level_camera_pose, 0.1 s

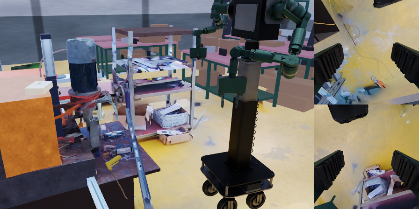R 379 544 2543, 2 99 -12, -100 1 -3, 71. L 408 540 1466, -1 100 1, 100 1 4, 71. Base. Camera 904, 0 34 94, 100 0 0
R595636886502599488400501497071 L602635617499600501600501504071 B500500500

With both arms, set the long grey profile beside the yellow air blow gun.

R595636886502599488400502497070 L602635617499600501600501504070 B510502501
